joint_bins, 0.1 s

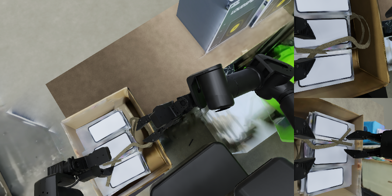R joints -64 -25 57 -117 -59 73 20, 384 134 346, 3 67 -74, 100 -4 0, 42. L joints 53 102 45 -109 25 10 -72, 376 307 287, -7 -33 -94, -97 23 -1, 42. Camera 287 183 1262, 21 -15 -97, -57 -82 0

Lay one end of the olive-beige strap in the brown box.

128 128 128 128 128 128 128 98 130 129 127 128 128 128 131 85
